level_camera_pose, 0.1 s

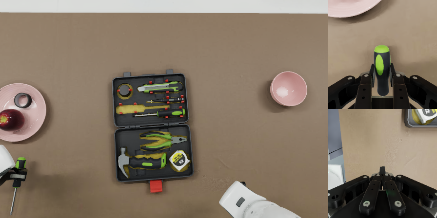R 217 740 -145, 0 100 0, -7 0 100, 0. L -439 817 -66, 0 100 -2, 99 0 -16, 27. Camera 869, 2 99 16, 100 -2 0
R554685214500600500493500600000 L390704234500600498599500484027

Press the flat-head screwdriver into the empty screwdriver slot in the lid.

L392689236500600500599500490000
